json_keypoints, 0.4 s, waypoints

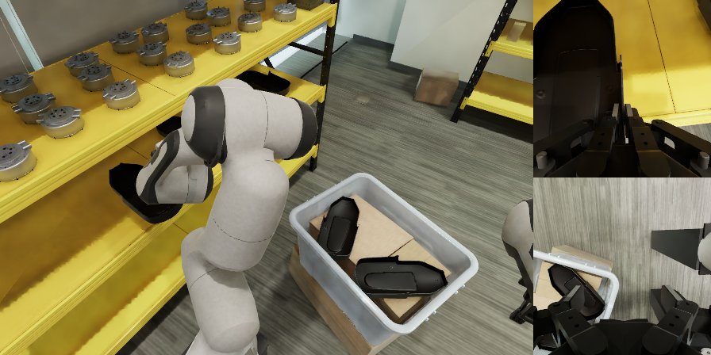R 330 -254 301, -2 2 -100, -100 4 2, 85. L 242 691 146, 4 57 -82, 99 -15 -5, 6. Camera -202 -15 959, 57 40 -72, 58 -82 -1
{"right": {"points": [332.6, -255.5, 420.8, 382.1, -255.6, 299.6, 277.3, -251.7, 302.2]}, "left": {"points": [237.6, 623.1, 245.0, 255.2, 689.1, 145.5, 229.4, 692.9, 146.9]}}

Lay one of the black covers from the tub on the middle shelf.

{"left": {"points": [113.9, 695.1, 215.5, 125.0, 756.4, 112.4, 104.7, 757.7, 113.0]}}
